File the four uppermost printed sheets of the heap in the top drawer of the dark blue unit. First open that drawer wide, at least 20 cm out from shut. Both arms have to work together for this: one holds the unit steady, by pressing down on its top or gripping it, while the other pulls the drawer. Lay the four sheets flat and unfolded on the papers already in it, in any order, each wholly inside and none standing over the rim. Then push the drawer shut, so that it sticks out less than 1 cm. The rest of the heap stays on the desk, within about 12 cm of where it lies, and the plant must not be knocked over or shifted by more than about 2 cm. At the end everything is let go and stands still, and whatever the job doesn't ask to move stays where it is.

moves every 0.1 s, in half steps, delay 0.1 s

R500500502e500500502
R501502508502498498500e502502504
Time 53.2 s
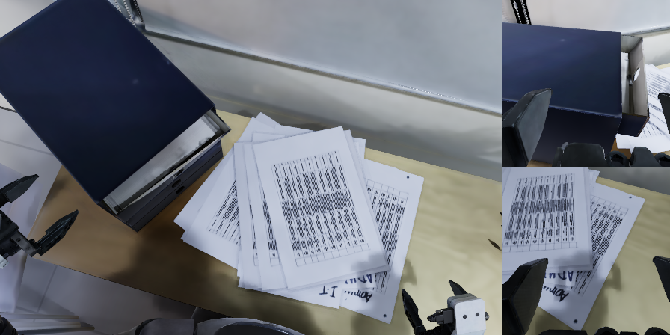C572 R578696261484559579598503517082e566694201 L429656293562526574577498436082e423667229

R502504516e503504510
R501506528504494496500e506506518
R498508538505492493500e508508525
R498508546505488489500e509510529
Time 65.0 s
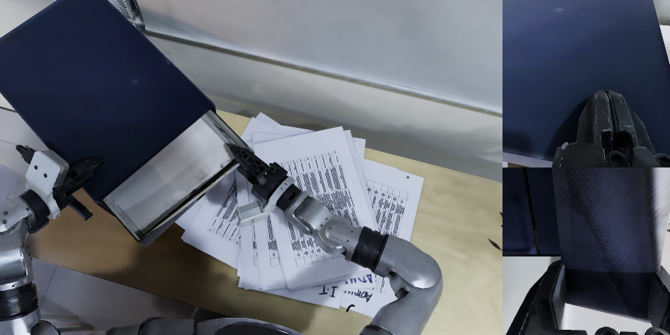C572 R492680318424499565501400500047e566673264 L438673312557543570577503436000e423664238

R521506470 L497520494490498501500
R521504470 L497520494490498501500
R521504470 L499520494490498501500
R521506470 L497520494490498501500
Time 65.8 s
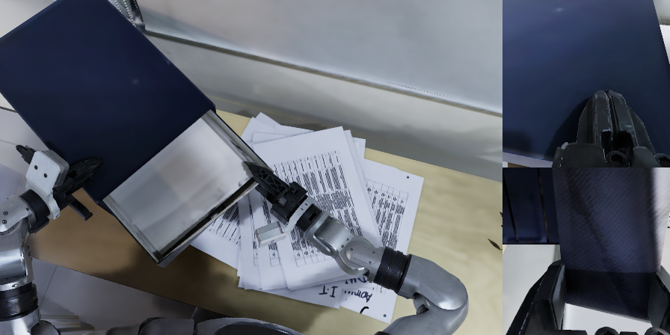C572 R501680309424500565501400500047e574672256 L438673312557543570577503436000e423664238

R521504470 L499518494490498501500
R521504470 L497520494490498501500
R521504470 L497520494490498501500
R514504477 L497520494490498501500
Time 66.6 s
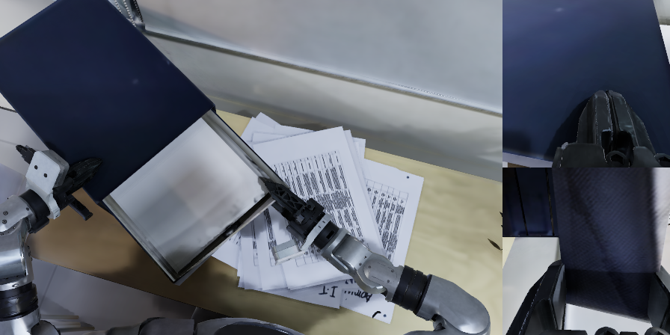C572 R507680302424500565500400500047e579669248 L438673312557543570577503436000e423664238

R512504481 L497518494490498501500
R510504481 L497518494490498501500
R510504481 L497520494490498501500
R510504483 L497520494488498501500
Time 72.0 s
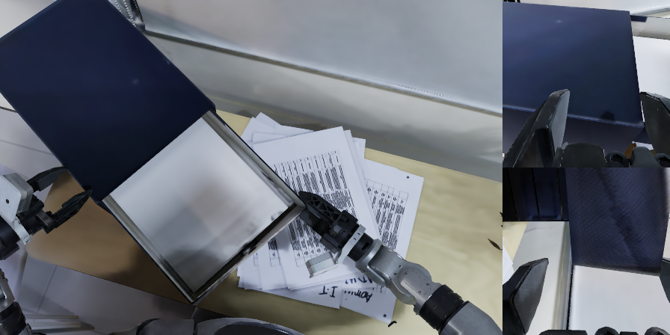C572 R521681297423501564500400502081e583662236 L432664301562535570576498434053e423665232

R509496505 L491486491
R509498505 L493490491506498499514
R509496507 L491490489504498500514
R509496507 L493490489506500499508
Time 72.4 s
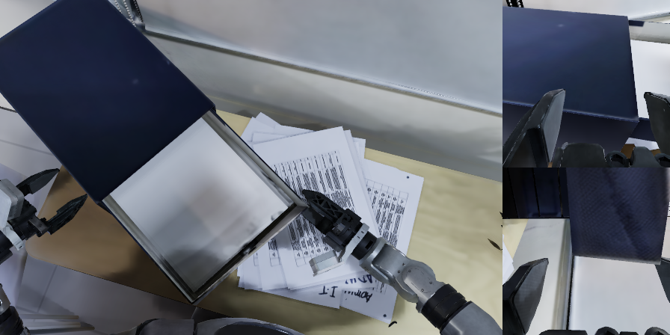C572 R522681298423501564500400502081e583662236 L431663299562533571576498435063e423665231

R509496507 L495490488
R509496505 L493490491506500499500
R507496505 L493490491
R507496505 L493492493504500498500e501490490
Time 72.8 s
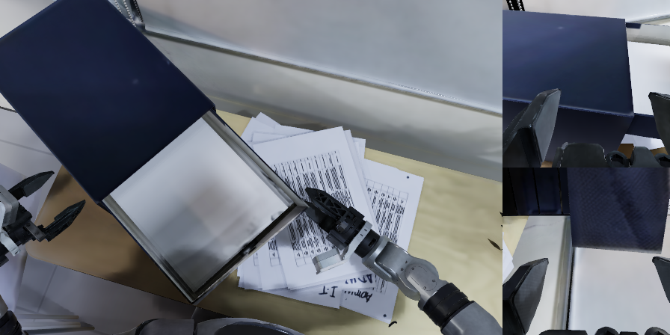C572 R524681298423501564500400502081e583662236 L430662297563531572576498435068e423665230

R507496505 L495492492504500500514e503488490
R506496503 L497488492506502497514
R506496503 L499486492508502497508
R507496505 L497490492
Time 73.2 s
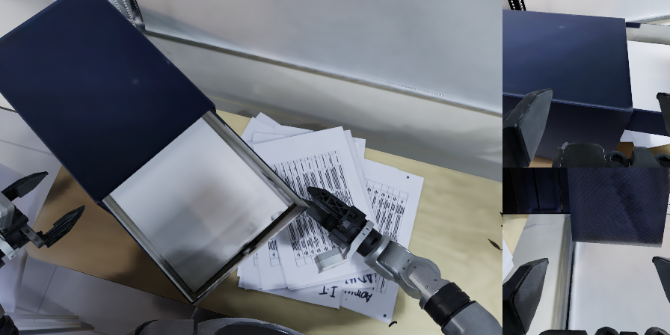C572 R524681299423501564500400502081e583661236 L429662296563530572576498435080e423664228

R507498505 L497490492
R507498505 L497490492506502497500
R507496505 L495490492
R504496504 L495492492
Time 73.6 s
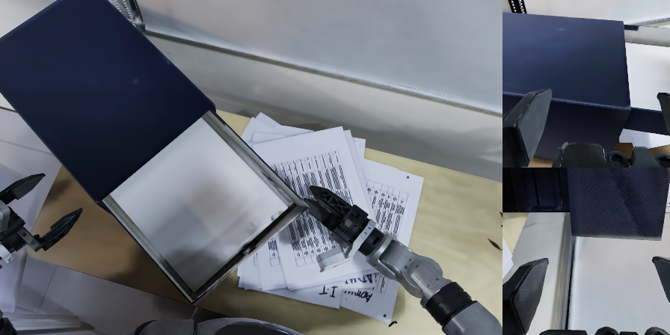C572 R525681299423501564500400502081e583661236 L428661295563529572576498435081e424665228

R504496504 L497492492
R504498504 L497492492504500500500e503490488
R504496504502502500460 L497492494e503490490
R504496504502502500460 L500492496
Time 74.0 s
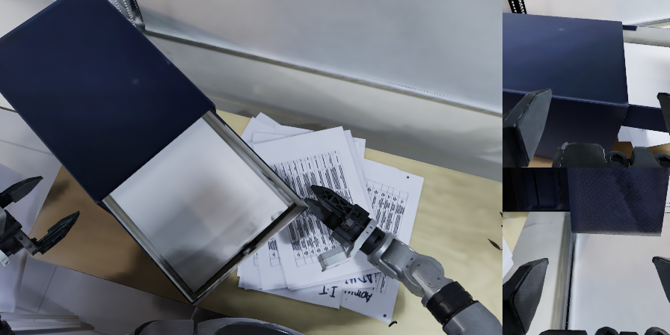C572 R526681300423501564500400502074e583661236 L428661293564528572575498434081e424664227

R502498504502500500460 L500490500
R500498502500500500471 L500494500
R500498502500500500484 L500494500
R500498502500500500495 L502494500
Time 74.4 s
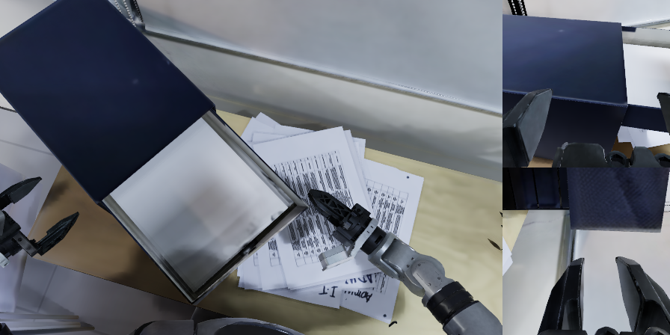C572 R526681300423501564500400501022e583661236 L428661293564527572575498434081e424664226

L500494500
L500496500
hold
hold
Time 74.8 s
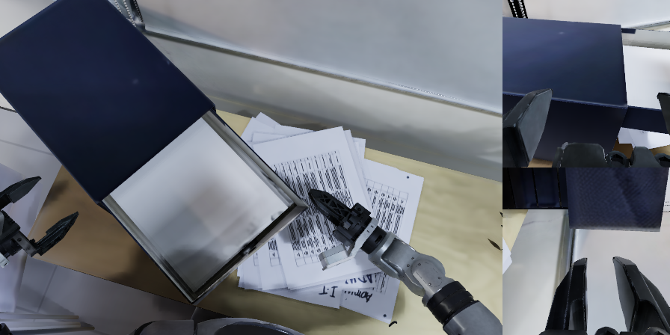C572 R526681300423501564500400501019e583661236 L428660293564527572575499434081e424664226

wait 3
R500504500498500498500e500500500
R504516504493504493500e500498500
R513530509485508487500e500494500
R523550512476514478500e500492498
R533568511467518473500e500490496
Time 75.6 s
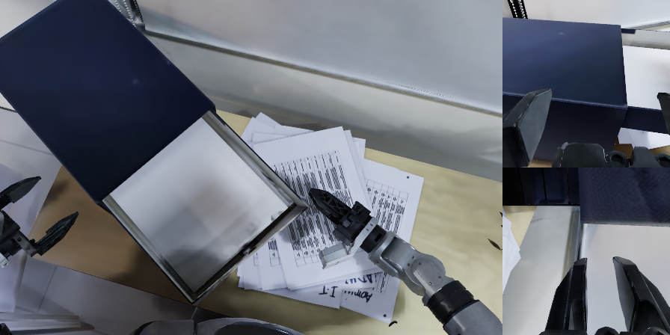C572 R527684301425508566495400507019e583661236 L428660293564527572575499434081e424664226

R543580508459520468500e500490496
R552590501453522466500e500488496
R565596490446524463500e499486494
R574600479442528461500e499486494
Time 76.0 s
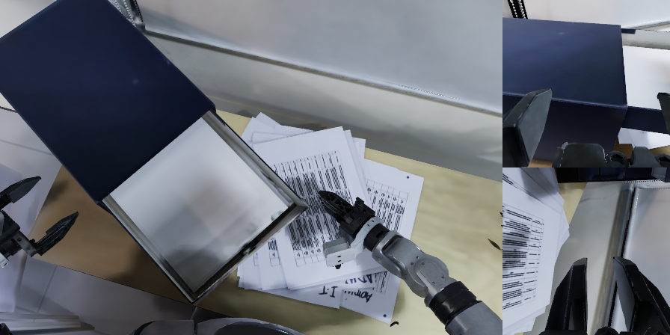C572 R534698302437539568478408532019e583659236 L428660293564527572575499434081e424664226

R581598462438528464500e499486492
R581592448434530466500e499486492
R580584434433528468500e499488492
R575574423433528472500e499488492
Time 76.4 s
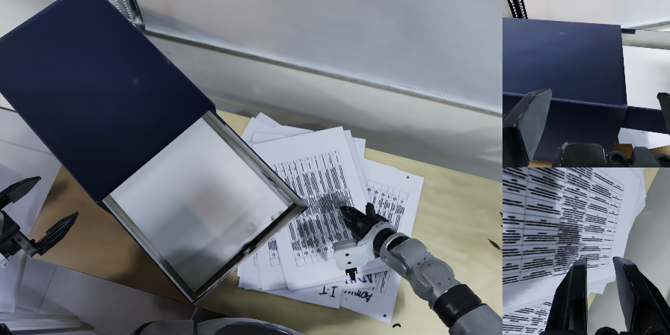C572 R548713296460573555468433566019e583656235 L428660293564527572575499434081e424664226

R570560417435526476500e499490492
R560548416440524480500e499490492
R551536419446520483500e499492492
R539526428454518486500e499494494
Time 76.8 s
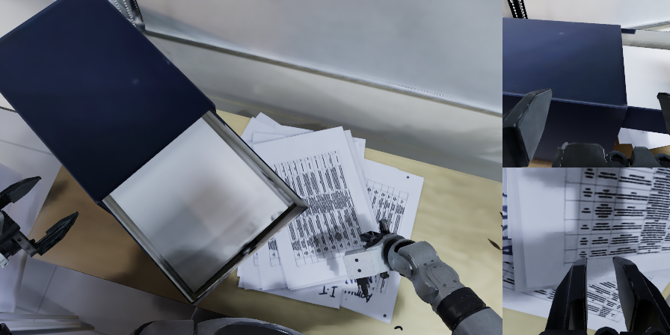C572 R559722283478594528472466590019e582654234 L428660293564527572575499434081e424664226

R529518441465514491500e499496494
R518512460477510494500e500496496
R512508477488506497500e500498496
R507506487494502499500
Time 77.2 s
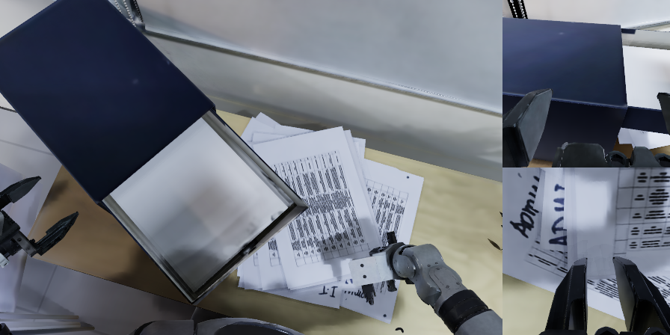C572 R563725275484598512477485596019e582653233 L428660293564526572575499434081e424664226

R505504491
R503504494
R503504494
R503504494
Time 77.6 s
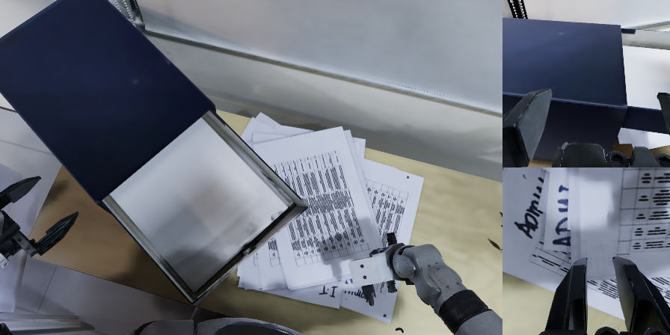C572 R563725275484598511477486596019e582653233 L428660293564526572575499434081e424664226

R503504494
R504502496
R504502498
hold
hold
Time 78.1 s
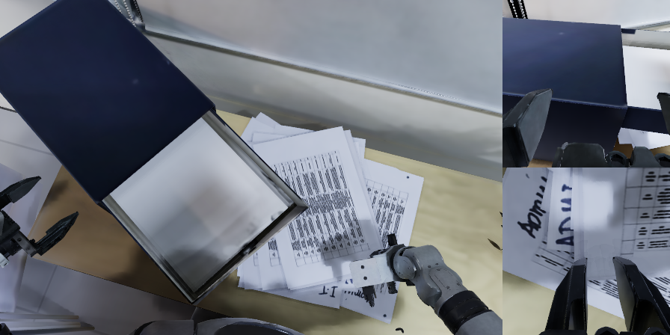C572 R563725274485598510478487597019e582654234 L428660293564526572575499434081e424664226

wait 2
R498512500494500499500
R498524498488500499500
R498532500484500498500
R500532500484502498500
R500530500486502497500
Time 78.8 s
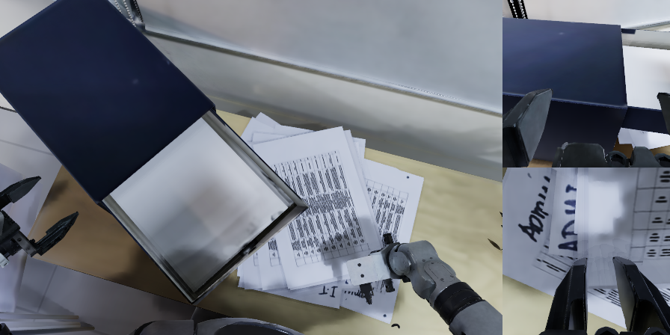C572 R563729274486599503476494597019e582656237 L428660293564526572575499434081e424664226

R502526500492502499500
R500524500
R500514502
R498506504
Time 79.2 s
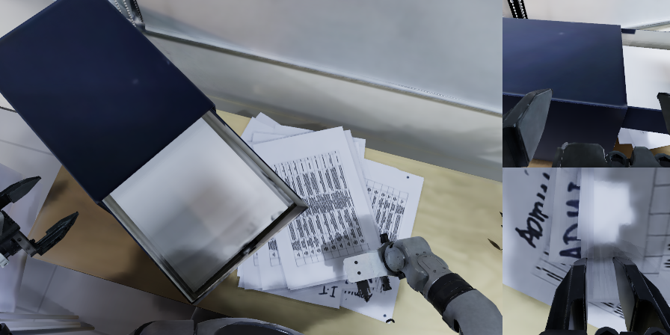C572 R563734273487599497477500597019e582658241 L428660293564526572575499434081e424664226

R498500504500500500481
R496500502500500500481
R496500502500500500492
R496500502500500500493
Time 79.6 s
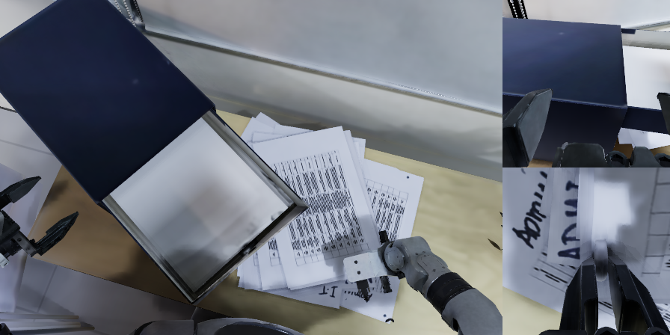C572 R564735273487599497478500597009e582659241 L428660293564526572575499434081e424664226

R496500502500498500493
R496486504504498502493
R496474504508500503493
R497466506512500503493
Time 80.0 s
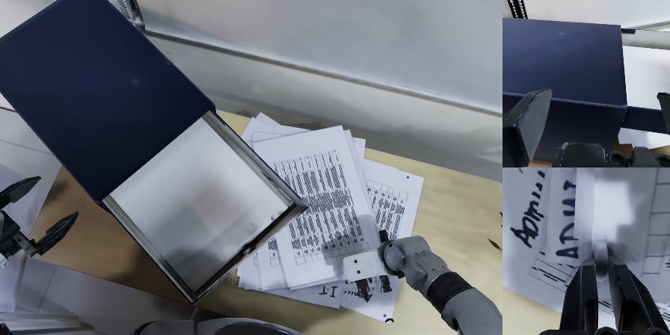C572 R564734274487599498478499597009e582658241 L428660293564526572575499434081e424664226

R495464507513498505493
R495464509513498505493
R495464509512498503493
R495464509512498503493
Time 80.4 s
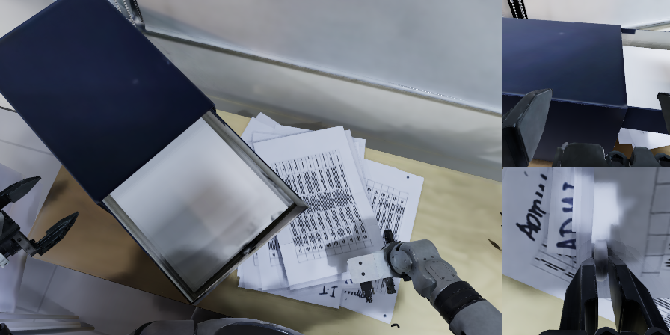C572 R564728274485599505478492597009e582655237 L428660293564526572575499434081e424664226

R495468507512498503493
R496480504508500503493
R496490502
R496496504
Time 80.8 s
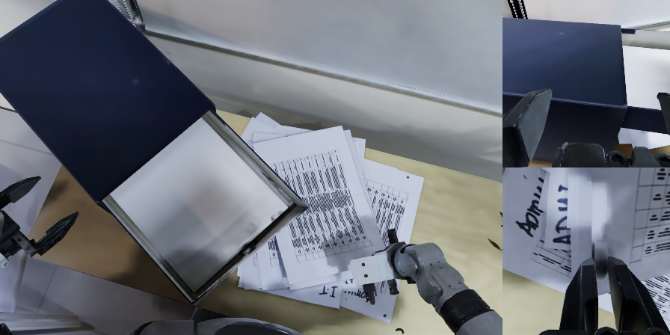C572 R563724275484598510478486597009e582653233 L428660293564526572575499434081e424664226

R498496504
R498496504
R498496504
hold
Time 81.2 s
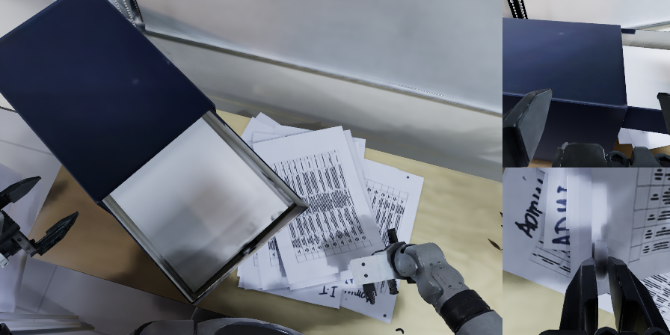C572 R563724275484598511478486597009e582653233 L428660293564526572575499434081e424664226

hold
hold
hold
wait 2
R506490516506500497493e500498502
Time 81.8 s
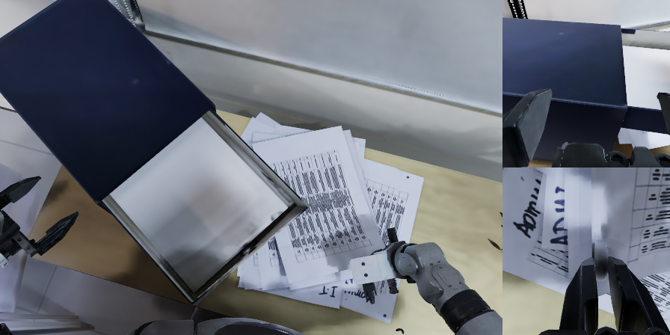C572 R563723275483598511478485596009e582653233 L428660293564526572575499434081e424664226

R520458562521504492493e499492506
R538404621545508486493e495484513
R550338668567516484493e492476517
R550266686585522486493e490470517
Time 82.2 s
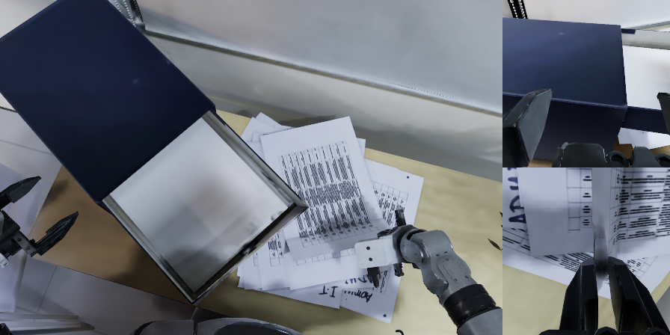C572 R566712289489595529478469593009e582651234 L428660293564526572575499434081e424664226

R531330620560516492493e493480513
R526286600568518500493e491476509
R518214583585518508493e487466507
R514266559569516509493e489472507
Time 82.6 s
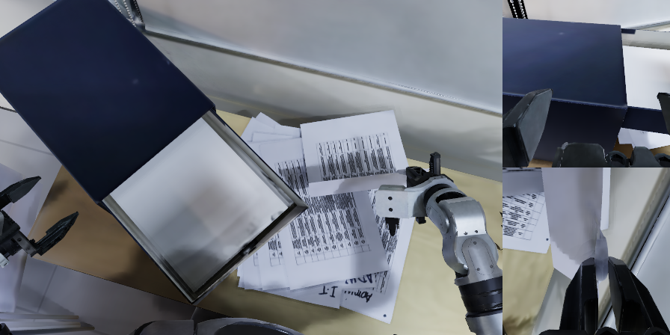C572 R571675313497573568484432572009e580646236 L428660293564526572575499434081e424664226

R508258517568512520493e488472503
R502230480577508527493e484466502
R502284478560506522493e488472501
R501312452555502527493e488476497
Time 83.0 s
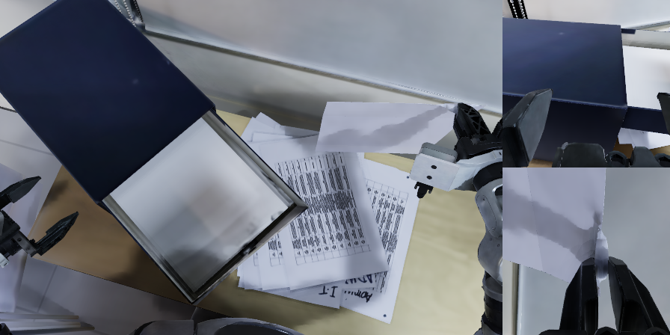C572 R572628316497533594496406533009e578640236 L428660293564526572575499434081e424664226

R500322432553496529493e487476495
R496320420555492531493e487474495
R500390442534494523493e492484499
R502456478513498513493e494492503
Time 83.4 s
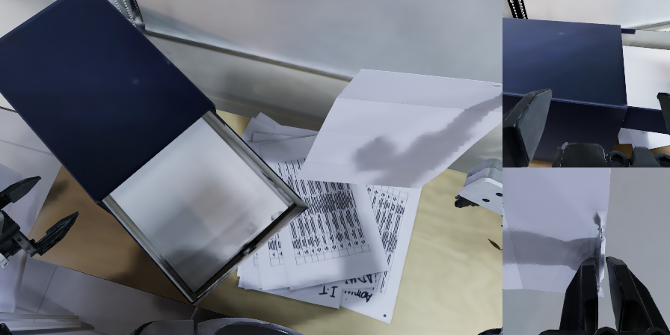C572 R572596304492499600512401500009e576636234 L428660293564526572575499434081e424664226

R500492498
R499504508
R499506508
R497506508
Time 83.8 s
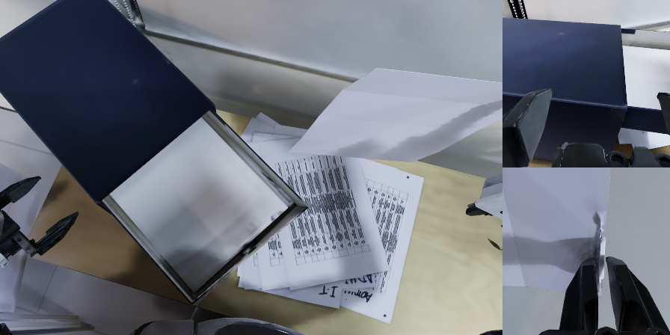C572 R573592301492494600516401496009e575636234 L428660293564526572575499434081e424664226

R499506508
R499506508
R501504506
R502504504
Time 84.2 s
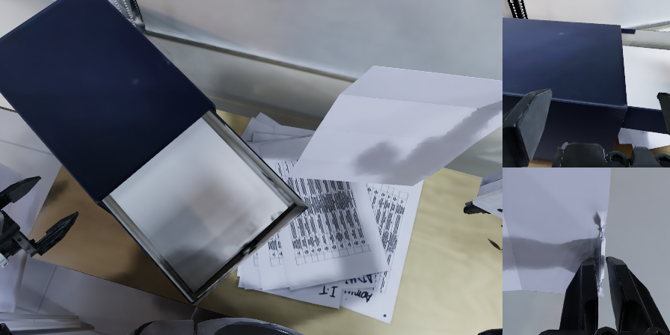C572 R572592302491495600516401497009e575636235 L428660293564526572575499434081e424664226

hold
hold
R479498508500492496493e497496506
R422488526503474492493e488486519
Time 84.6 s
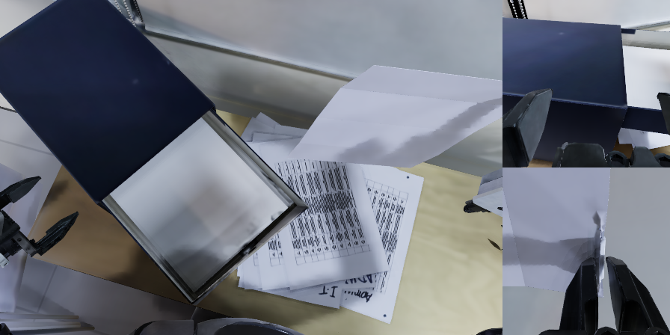C572 R572592302491496600516401497009e575635235 L428660293564526572575499434081e424664226

R345478537509450485493e473474537
R278474535513430485493e458464546
R240482517513420485493e444458549
R238490489509420489493e434456542
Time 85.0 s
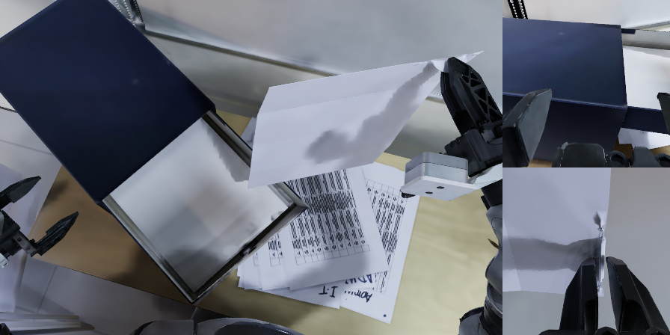C572 R542590309460494592507400497009e569630242 L428660293564526572575499434081e424664226

R262500470506428495493e433460535
R315504461502442500493e442470524
R385504471500462502493e461482514
R454494482501484506493e484492504
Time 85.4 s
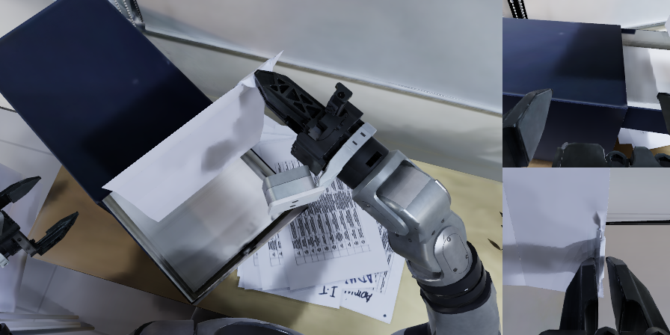C572 R500592305425497566501400496009e558624249 L428660293564526572575499434081e424664226

R495488492503496506493
R506488495
R506486495
R508486495
